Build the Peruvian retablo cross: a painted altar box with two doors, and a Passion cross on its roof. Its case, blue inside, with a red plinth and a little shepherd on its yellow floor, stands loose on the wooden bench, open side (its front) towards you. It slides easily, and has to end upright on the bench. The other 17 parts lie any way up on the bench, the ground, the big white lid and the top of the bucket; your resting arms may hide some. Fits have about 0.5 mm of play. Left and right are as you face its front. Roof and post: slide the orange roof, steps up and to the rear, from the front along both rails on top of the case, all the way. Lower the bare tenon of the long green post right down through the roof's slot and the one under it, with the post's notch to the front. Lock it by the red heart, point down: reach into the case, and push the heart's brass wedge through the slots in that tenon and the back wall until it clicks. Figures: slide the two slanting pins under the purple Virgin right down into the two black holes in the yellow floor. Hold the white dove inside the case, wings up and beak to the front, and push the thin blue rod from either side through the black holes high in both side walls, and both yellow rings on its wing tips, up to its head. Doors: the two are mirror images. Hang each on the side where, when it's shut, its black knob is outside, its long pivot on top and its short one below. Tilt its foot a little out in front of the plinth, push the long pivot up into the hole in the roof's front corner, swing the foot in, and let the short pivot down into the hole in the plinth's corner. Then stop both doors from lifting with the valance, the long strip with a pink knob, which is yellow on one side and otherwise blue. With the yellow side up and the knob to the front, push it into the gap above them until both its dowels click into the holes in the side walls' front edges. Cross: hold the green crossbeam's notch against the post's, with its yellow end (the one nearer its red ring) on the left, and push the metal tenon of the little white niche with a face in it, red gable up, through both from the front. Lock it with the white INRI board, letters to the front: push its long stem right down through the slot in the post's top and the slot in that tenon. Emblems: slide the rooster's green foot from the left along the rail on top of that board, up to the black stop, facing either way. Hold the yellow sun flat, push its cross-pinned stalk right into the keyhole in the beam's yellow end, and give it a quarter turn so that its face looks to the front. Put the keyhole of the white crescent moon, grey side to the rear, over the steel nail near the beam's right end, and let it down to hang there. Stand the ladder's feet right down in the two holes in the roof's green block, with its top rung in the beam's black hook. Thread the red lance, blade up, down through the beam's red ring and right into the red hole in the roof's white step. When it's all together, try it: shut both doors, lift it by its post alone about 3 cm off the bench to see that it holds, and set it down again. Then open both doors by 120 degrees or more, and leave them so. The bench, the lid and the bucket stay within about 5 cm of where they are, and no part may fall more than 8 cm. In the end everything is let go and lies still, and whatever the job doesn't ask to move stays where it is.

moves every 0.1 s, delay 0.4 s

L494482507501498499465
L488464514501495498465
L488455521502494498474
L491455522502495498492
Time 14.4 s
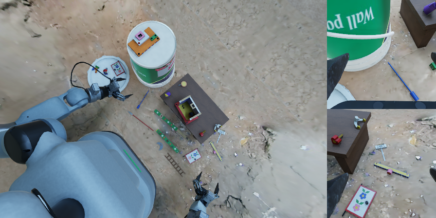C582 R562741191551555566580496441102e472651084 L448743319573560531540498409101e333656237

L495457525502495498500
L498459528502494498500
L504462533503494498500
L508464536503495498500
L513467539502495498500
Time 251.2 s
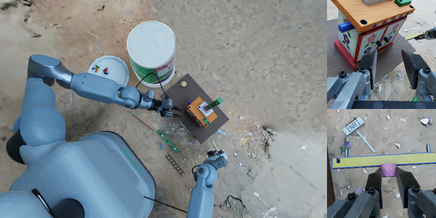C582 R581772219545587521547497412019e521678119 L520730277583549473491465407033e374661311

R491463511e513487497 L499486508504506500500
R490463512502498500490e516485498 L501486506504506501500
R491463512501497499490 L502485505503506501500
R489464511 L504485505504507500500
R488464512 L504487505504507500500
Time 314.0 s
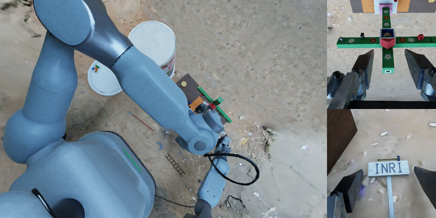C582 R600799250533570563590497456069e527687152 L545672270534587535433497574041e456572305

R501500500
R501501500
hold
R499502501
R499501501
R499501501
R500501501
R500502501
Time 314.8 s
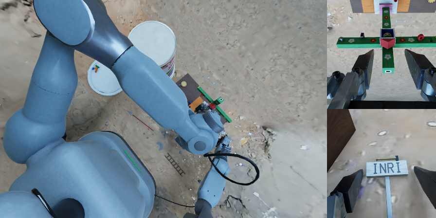C582 R601800250533570563590497456069e527688153 L545672270534587535433497574041e456572305

hold
hold
R500501501
hold
hold
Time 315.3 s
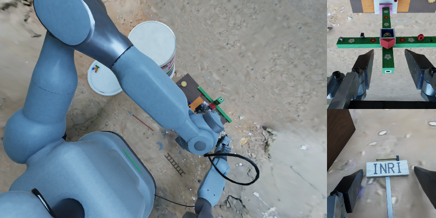C582 R601800250533570563590497456069e527688154 L545672270534587535433497574041e456572305

hold
hold
hold
R499500501500501500460
R499500501500501500460
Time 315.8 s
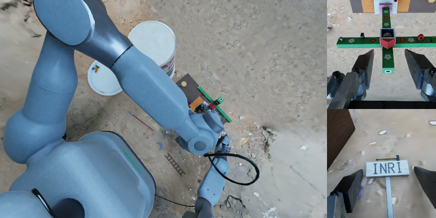C582 R601801250533570563590497456069e527688154 L545672270534587535433497574041e456572305

R498500500500500500460
R499500499499500500460
R500500499499500500460
R501500499500500500460
hold
hold
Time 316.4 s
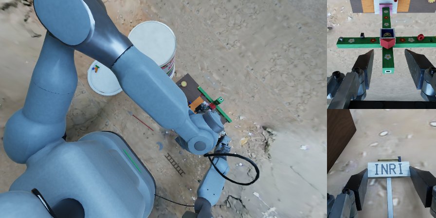C582 R601800251534570563590497456054e527688154 L545672270534587535433497574041e456572305

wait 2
R500492499 L497510496495504496500
R500484499 L493520493489508491500
R498474498500499498490 L485527494487508491500
R495469498500498497490 L484528491487508491500
R491466496501496496490 L486526491488508491500
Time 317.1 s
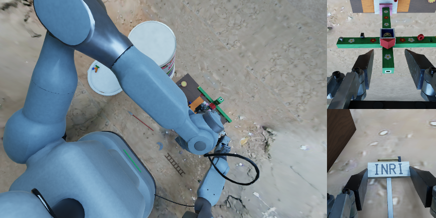C582 R601800251534570563590497456054e527687152 L546672269538587531435501576041e453575308

R489464495501495495490 L485525493489507493500e466535527
R490474495500496496490 L489518495492505495500e476527518
R487474496501495495490 L490517494492505495500
R485471494501494493490 L491517493491506493500
R486473493500495494490 L489520496491505496500
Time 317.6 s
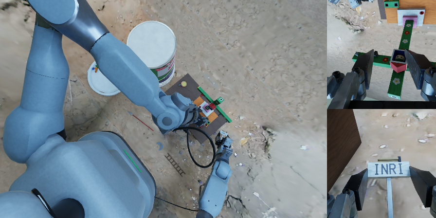C582 R600785247535569564591491459054e528683138 L541683265557582506450529582041e438586322

R482472496501494495490 L489520495491505495500
R480470495501493494490 L492519496491505493500
R483474495501494494490e495488477 L489520497492504495500
R479474498502494495490e494489479 L491519497492505495500e478526506
R476472498502493495490 L492519497491506494500e477528505
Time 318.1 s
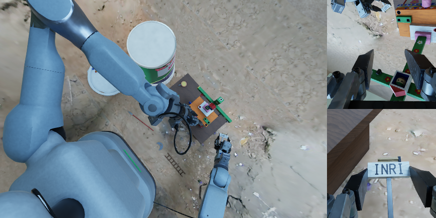C582 R593771245536565567593482468054e528676125 L538690261566574487465547581041e425599329

R479476497501494495490 L492519500491504495500
R477476499502494495490 L492520500492504494500
R472475499502493495490 L492521499491505493500
R475479499501493496490 L492521501492504495500
R473480501502493497490 L493520502492504495500
